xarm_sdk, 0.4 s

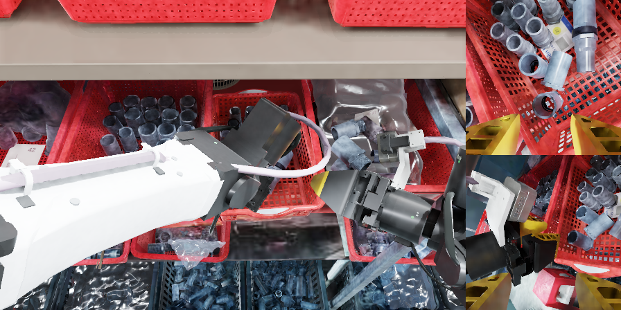R 291 -144 209, 60 73 -33, 27 -57 -77, 46. L 358 -23 137, 58 -7 -81, -47 -84 -27, 37. Camera 52 -5 617, 58 -1 -81, -1 -100 0
right.set_servo_cartesian([290.7, -143.6, 208.7, -113.1, -32.6, -26.1])
right.set_gripper_position(415)
left.set_servo_cartesian([358.4, -22.9, 136.6, -161.8, -31.1, -39.1])
left.set_gripper_position(339)

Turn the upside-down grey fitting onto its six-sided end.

right.set_servo_cartesian([290.9, -143.7, 209.0, -113.0, -32.7, -26.2])
right.set_gripper_position(416)
left.set_servo_cartesian([408.2, -50.5, 88.8, -155.2, -13.3, -49.5])
left.set_gripper_position(337)
